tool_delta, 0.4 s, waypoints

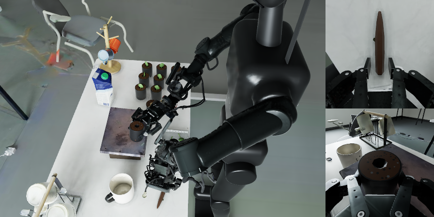R -115 925 712, -68 31 -67, -70 0 71, 63. L 10 1040 515, 0 100 0, -94 0 34, 38. Camera 1057, 0 73 68, 100 0 0

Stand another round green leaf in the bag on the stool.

R500500500500500500489 L496499465499499507501
